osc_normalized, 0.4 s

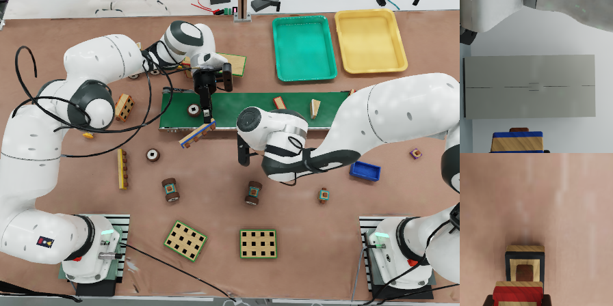R 276 -123 64, 1 -30 -95, 100 5 -1, 31. L 334 108 251, -99 -10 1, 1 0 100, 31. Camera -22 4 1024, 31 4 -95, 1 -100 -4

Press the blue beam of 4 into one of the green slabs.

[-0.003, 0.005, -0.037, -0.004, 0.001, 0.000, 1.00, 0.000, 0.000, 0.000, 0.000, 0.000, 0.000, 1.00]
